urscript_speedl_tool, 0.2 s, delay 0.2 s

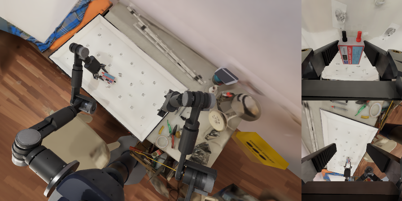R 59 933 155, -19 97 11, -44 1 -90, 73. L -340 1253 413, 27 95 -18, 45 4 89, 56. Camera 1317, 0 98 18, 100 0 0

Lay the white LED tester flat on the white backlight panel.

speedl(in_tool([0.000, 0.000, 0.000, 0.00, 0.00, 0.00]), a=5) # right
rq_move(1) # right
speedl(in_tool([0.002, 0.001, 0.004, 0.00, 0.00, 0.00]), a=5) # left
rq_move(204) # left
